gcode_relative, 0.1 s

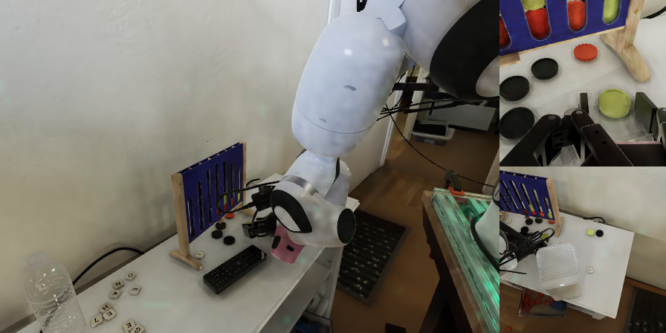R 562 -70 14, 73 -46 -50, -54 -84 -2, 49. Camera 336 571 515, 31 -85 -42, -94 -35 0

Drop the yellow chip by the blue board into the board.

G91 G1 X0.0 Y0.0 Z0.0 A0.0 B0.0 C0.0 S48.5
